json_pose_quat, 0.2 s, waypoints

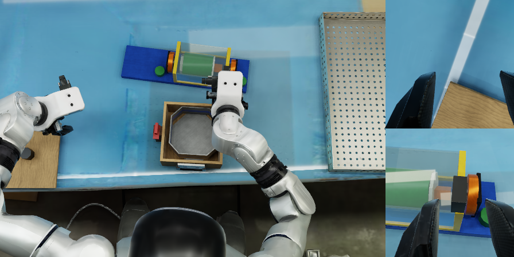R 410 -58 97, 86 6 -50, 7 -100 1, 35. L 285 284 90, 19 -20 -96, -89 -45 -8, 50. Camera 81 -17 955, 24 2 -97, 10 -99 0
{"right": {"position": [0.410, -0.058, 0.097], "rotation": [0.014, -0.866, -0.032, -0.499], "gripper": 0.035}, "left": {"position": [0.285, 0.284, 0.090], "rotation": [0.035, 0.842, -0.521, 0.135], "gripper": 0.050}}

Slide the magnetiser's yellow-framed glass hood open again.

{"right": {"position": [0.424, -0.056, 0.091], "rotation": [0.017, -0.861, -0.030, -0.507], "gripper": 0.036}, "left": {"position": [0.262, 0.313, 0.088], "rotation": [0.026, 0.817, -0.568, 0.097]}}
